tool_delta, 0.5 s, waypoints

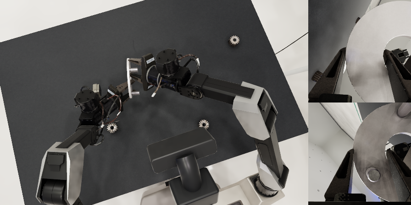R -76 715 259, -77 47 43, 3 71 -71, 46. L -86 794 209, 67 31 67, -3 -90 44, 48. Camera 930, 0 98 19, 100 0 0

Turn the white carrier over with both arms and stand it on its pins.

R471488512525455526456 L531528442534531531456
